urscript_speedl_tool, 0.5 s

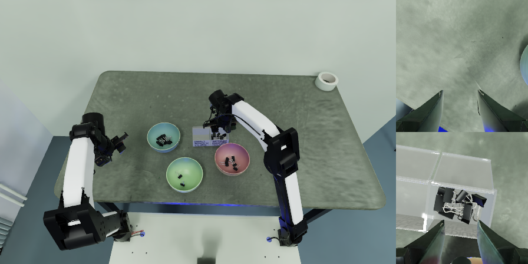R 111 832 578, -3 98 20, 98 0 18, 32. L -301 759 408, 1 97 24, 76 -16 63, 35. Camera 922, 1 83 56, 100 -1 0

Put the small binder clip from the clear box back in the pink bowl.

speedl(in_tool([0.013, 0.002, 0.032, 0.06, 0.00, -0.01]), a=5) # right
rq_move(181) # right
speedl(in_tool([0.000, 0.000, 0.000, 0.00, 0.00, 0.00]), a=5) # left
rq_move(156) # left
